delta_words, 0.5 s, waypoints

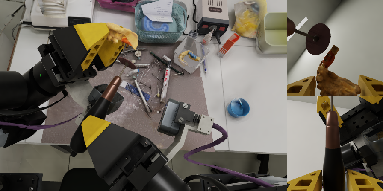R -35 282 66, -72 -5 69, 7 99 14, 24. L -22 271 195, 77 -58 27, 41 77 50, 46. Camera 681, 8 93 36, 100 -9 0

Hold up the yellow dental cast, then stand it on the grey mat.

R left 2 up 3 away 10 tipaway 0 close 24 L close 45
